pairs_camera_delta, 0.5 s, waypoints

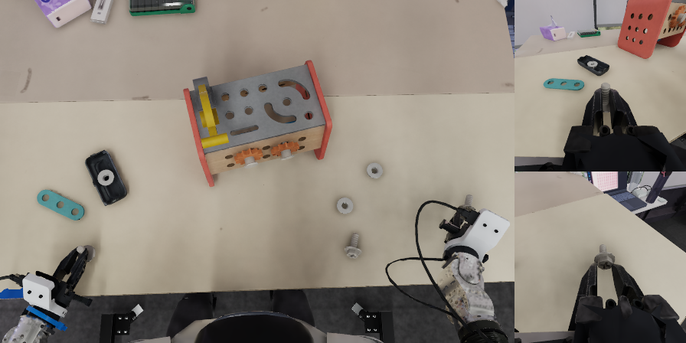R 403 87 811, 40 -55 73, 87 48 -12, 20. L -327 151 775, 32 -80 51, 94 32 -9, 10. Camera 847, 1 -26 -97

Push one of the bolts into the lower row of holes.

R: position x=-70 y=-15 z=-17 rotation rx=+3.7 ry=-8.5 rz=-3.8 grip=-20 | L: position x=+8 y=-13 z=-3 rotation rx=-15.2 ry=-5.1 rz=+0.4 grip=-4
